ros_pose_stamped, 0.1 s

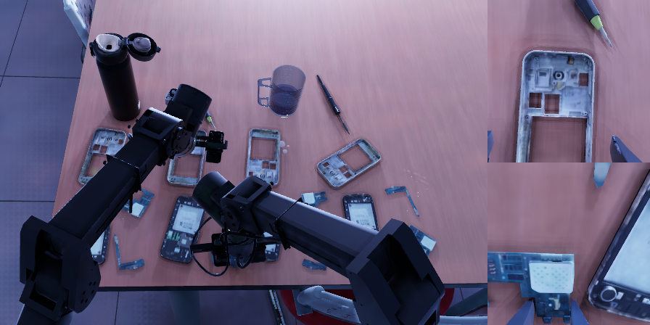R 295 -65 12, 1 1 -100, 4 -100 -1, 22. L 526 20 58, 48 -8 -87, -17 -98 -1, 81. Camera 1 4 868, 51 -10 -86, -10 -99 6
right_pose: {position: {x: 0.2951, y: -0.0653, z: 0.0121}, orientation: {x: -1.000, y: -0.018, z: -0.003, w: 0.004}}
right_gripper: {position: 0.0225}
left_pose: {position: {x: 0.5264, y: 0.0199, z: 0.0577}, orientation: {x: 0.964, y: -0.085, z: 0.253, w: 0.020}}
left_gripper: {position: 0.0807}

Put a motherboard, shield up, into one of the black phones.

right_pose: {position: {x: 0.2954, y: -0.0674, z: 0.0154}, orientation: {x: -1.000, y: -0.015, z: 0.001, w: -0.001}}
right_gripper: {position: 0.0000}
left_pose: {position: {x: 0.5262, y: 0.0200, z: 0.0576}, orientation: {x: 0.964, y: -0.085, z: 0.252, w: 0.020}}
left_gripper: {position: 0.0814}
